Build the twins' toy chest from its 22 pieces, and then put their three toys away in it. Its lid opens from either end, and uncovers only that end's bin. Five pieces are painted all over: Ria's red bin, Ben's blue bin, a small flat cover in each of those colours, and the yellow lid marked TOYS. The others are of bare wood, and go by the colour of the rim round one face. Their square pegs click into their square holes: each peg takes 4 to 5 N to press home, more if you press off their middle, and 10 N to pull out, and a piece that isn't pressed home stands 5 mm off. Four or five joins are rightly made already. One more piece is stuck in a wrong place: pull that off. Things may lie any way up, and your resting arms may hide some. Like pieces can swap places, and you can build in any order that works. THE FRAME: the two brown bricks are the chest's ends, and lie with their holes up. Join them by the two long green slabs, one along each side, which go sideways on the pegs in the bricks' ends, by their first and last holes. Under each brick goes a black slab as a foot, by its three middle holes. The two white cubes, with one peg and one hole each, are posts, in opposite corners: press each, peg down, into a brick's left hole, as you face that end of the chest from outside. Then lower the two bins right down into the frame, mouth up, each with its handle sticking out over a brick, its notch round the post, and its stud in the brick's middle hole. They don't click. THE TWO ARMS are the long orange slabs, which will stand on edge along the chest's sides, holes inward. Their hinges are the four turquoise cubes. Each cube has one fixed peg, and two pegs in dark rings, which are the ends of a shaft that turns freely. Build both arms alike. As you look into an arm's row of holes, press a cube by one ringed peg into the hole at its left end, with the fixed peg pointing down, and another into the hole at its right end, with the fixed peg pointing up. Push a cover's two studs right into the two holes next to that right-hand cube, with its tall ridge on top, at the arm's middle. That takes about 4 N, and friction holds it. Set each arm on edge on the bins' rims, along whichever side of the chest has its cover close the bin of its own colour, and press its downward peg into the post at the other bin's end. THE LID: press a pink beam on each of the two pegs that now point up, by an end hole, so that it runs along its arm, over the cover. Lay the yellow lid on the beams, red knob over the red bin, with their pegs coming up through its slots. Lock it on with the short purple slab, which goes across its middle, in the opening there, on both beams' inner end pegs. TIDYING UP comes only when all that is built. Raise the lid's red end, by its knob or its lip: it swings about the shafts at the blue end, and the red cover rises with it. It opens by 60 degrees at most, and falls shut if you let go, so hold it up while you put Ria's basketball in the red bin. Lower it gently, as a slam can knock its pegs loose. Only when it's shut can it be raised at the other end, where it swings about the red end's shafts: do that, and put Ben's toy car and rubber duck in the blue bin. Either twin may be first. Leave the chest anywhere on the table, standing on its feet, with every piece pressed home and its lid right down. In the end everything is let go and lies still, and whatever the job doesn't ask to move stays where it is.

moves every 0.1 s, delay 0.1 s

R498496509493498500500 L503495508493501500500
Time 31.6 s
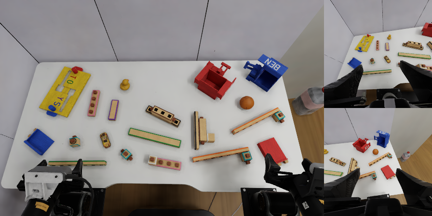C567 R583656276505557582599509488101 L420653277494557582600506502100

R496491517486495500500 L506490516486502500500
R494489527481493499500 L508487526481503500500
R493488532480492499500 L511486531480503500500
R492494536479491499500 L512491536480503499500
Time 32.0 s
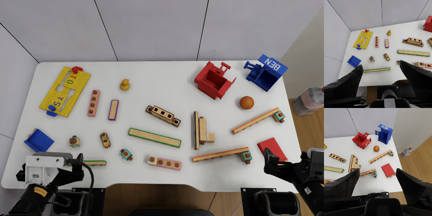C567 R581654281502569572599507491101 L421651282495570571600507500100

R492497539479491499500 L513495540480504499500
R491503540480492499500 L514501542481503499500
R492508540481493498500 L514505543482502499500
R495508530486495498500 L510505532487501499500
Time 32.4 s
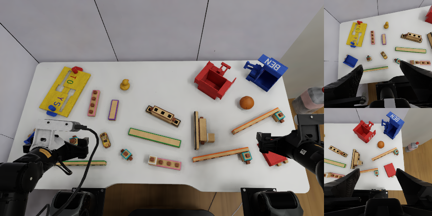C567 R578653293495584553600505500101 L425651294499586552600505495100

R495511529487495498500 L508508532488501500500
R494513529487495499500 L509511532488502500500
R493514530487494499500 L510513532488502500500
R493514525488495499500 L511514528490502499500
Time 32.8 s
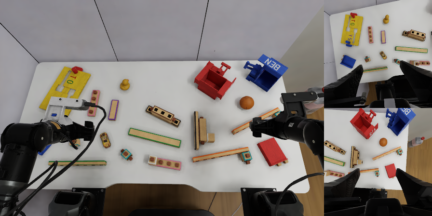C567 R576657302495592539600504504101 L426655304498593537600504493100

R493513520491495499500 L510512522492502499500
R494512515492496499500 L509510518494501499500
R495509512494497499500 L508508516496501499500
R496507510495497500500 L507506513497501499500
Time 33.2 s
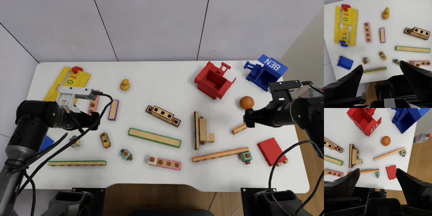C567 R574662309495596528600504507101 L428660311499597526600504492100

R497506509496497500500 L506504512498501499500
R497506508496498500500 L506504511498501499500
R497506507496498500500 L506504511
R497505507496498500500 L507504510498501499500
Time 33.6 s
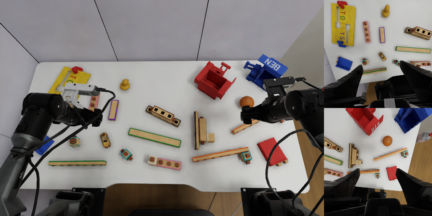C567 R573664311494597523600504509101 L428663313499598522600503491100

R497504506497498500500 L506503509
R498502504498498500500 L506501507
R498501502 L505499505
L505498504
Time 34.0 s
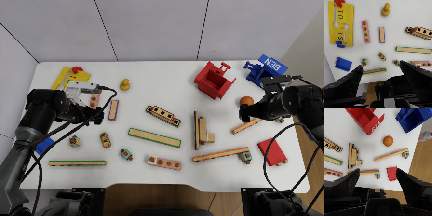C567 R573665313494598521599504510101 L429664315499598520600503491100

L504498504
L504499504
L504499503
L504499503
L504499503
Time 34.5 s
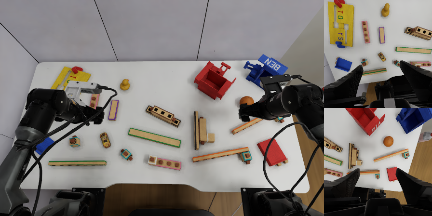C567 R572665313494598521599504510101 L429664315499598520600503491100

L504499503
L504499504
L503499503
L502499503
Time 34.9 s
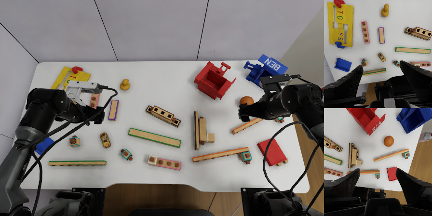C567 R572665313494598520599504511101 L429664315499598520600502491100

L502499502
L502499502
L502499502
L501499502
L501499502
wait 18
R494503498497496501460
R489506497496491501460
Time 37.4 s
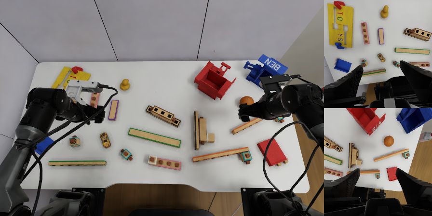C567 R572665313494598520599504511094 L430664316500598520600502491100

R476510496494485504470
R465511496494482506489
R458512496494481506500
R456512495495483506500
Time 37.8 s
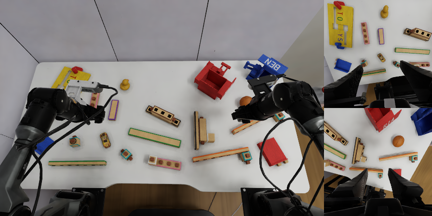C567 R564668312487598512596509527057 L430664316500598520600502491100

R462510496496486505500
R463510496497487504500
R461511496498486504500
R460512497499486503500
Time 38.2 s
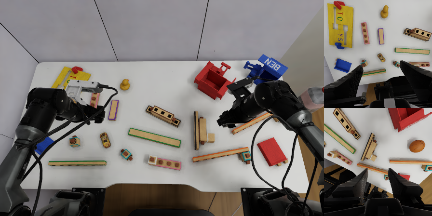C567 R552672309481598503589516542057 L430664316500598520600502491100

R459513497501487503500
R459514497502487503500
R460514497503488503500
R461515496503487502500
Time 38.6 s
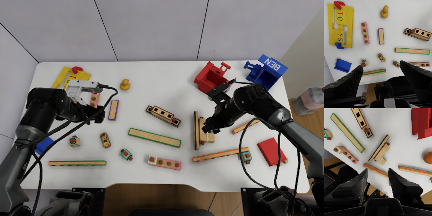C567 R539676307478598498581519556057 L430664316500598520600502491100

R461517494504487502500
R462517494504487501500
R462518492505487501500
R463519490506486501500
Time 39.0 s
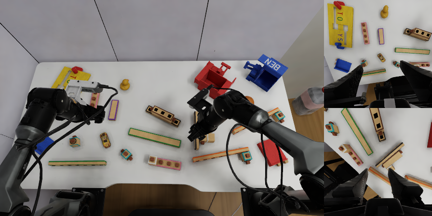C567 R526682304478597497571519568057 L430664316500598520600502491100

R465518490506486501500
R467520488507486501500
R469522485507485500500
R474520486507486500500
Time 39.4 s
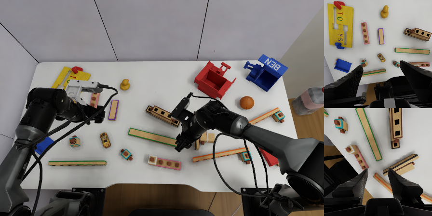C567 R514688299476597498559516579057 L430664316500598520600502491100

R474520484507485500500
R474521482507484500500
R477519484506486501500
R480518483506486501500
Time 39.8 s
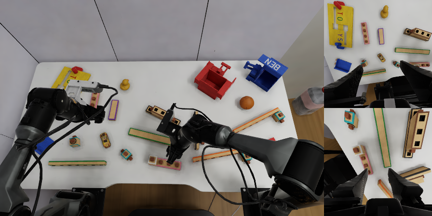C567 R505694293476597499545512589057 L430664316500598520600502491100

R482516484506487501500
R484515485506488501500
R488513488505490500500
R491511490504492500500
